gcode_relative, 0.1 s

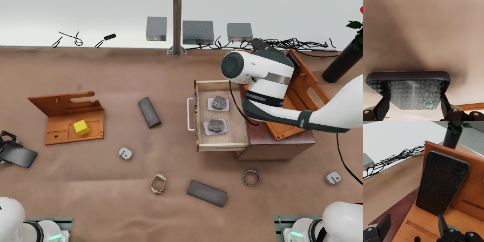R 567 -340 327, 46 -58 -68, -72 -69 10, 75. L 351 737 10, -25 -70 -67, 94 -34 0, 79. Camera 14 7 1021, 45 -3 -89, -1 -100 2

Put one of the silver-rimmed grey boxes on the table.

T1 G91 G1 X-5.8 Y7.4 Z-2.0 A0.0 B1.4 C3.9 S75.3
T2 G91 G1 X2.4 Y-1.2 Z11.4 A1.9 B-2.5 C-2.1 S39.1
